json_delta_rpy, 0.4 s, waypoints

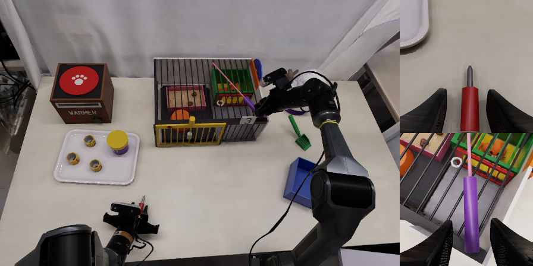R 479 -289 211, 44 27 -86, 55 -84 1, 36. L 192 104 18, 74 -19 -65, -24 -97 2, 37. Camera 3 3 867, 48 -11 -87, -3 -99 10

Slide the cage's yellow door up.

{"right": {"position": {"x": -11.5, "y": 14.4, "z": 3.2}, "rotation": {"roll": 0.4, "pitch": 0.2, "yaw": -0.4}}, "left": {"position": {"x": -26.7, "y": 6.0, "z": 26.5}, "rotation": {"roll": 0.1, "pitch": 0.3, "yaw": 0.3}, "grip": 0.39}}
